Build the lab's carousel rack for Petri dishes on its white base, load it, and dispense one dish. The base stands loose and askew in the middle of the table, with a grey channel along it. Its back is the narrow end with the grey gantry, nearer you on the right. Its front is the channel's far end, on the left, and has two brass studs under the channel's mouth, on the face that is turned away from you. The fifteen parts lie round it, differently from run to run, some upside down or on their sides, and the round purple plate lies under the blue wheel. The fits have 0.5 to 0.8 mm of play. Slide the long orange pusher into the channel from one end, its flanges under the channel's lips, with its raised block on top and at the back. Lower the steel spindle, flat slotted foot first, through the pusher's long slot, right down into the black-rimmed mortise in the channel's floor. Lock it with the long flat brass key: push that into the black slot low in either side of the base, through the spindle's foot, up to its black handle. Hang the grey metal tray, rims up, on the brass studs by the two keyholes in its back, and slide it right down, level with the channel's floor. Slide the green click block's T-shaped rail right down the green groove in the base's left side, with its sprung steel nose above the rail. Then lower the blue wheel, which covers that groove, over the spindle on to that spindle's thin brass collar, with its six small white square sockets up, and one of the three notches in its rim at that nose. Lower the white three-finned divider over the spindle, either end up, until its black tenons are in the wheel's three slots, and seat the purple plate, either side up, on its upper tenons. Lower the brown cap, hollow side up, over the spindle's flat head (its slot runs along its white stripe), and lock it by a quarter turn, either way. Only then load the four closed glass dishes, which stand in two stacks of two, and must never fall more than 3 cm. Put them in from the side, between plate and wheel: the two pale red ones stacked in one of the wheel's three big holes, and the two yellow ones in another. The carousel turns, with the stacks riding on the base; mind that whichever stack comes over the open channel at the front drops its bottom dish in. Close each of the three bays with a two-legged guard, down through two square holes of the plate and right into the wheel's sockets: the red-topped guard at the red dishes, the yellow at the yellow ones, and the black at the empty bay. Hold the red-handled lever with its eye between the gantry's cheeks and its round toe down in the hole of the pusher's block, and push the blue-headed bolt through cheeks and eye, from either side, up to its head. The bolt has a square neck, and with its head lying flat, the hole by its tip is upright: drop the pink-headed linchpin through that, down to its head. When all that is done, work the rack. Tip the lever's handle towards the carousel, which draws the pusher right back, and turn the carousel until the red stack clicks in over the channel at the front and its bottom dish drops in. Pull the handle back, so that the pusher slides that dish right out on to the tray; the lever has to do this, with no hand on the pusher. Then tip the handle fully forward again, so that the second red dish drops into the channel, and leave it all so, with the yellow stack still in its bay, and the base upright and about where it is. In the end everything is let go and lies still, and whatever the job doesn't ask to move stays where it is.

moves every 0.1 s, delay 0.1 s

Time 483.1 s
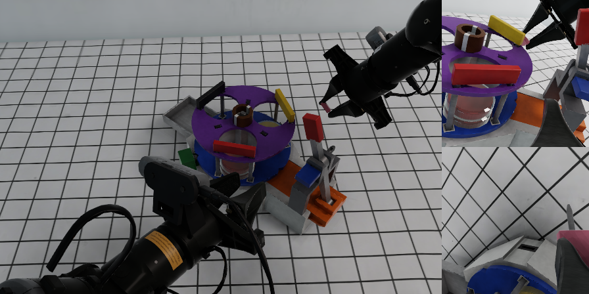C550 R541617372461585534553552432019 L506602322564519574576468443035

R497479477487518516490
R497478477486517516490
R497477476486517516490
R496477476486517516490
